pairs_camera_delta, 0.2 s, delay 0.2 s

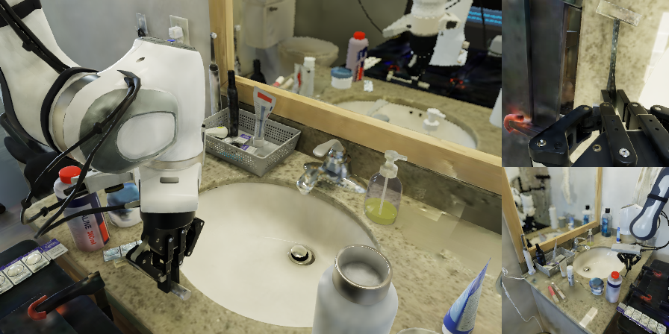R -124 170 586, -9 90 43, 55 -31 77, 14. Camera 523, 0 -82 -57

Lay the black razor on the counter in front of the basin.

position x=-5 y=+27 z=+10 rotation rx=+0.5 ry=+0.1 rz=+0.4 grip=-14
